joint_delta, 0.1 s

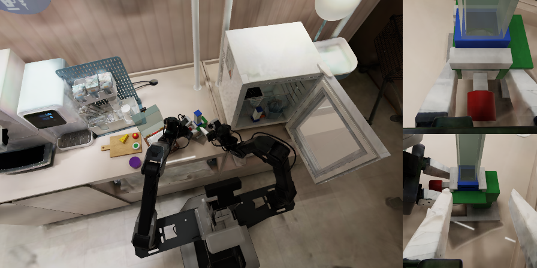R joints 35 119 -48 -48 -15 2, 442 -81 151, 86 30 -42, 33 -94 0, 56. L joints -26 148 -96 -20 -37 22, 494 -26 68, 32 -82 -47, -93 -37 1, 48. Camera -51 93 1136, 41 -12 -90, -28 -96 0

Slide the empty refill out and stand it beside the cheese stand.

R502501499504501499499 L499518497464488498482
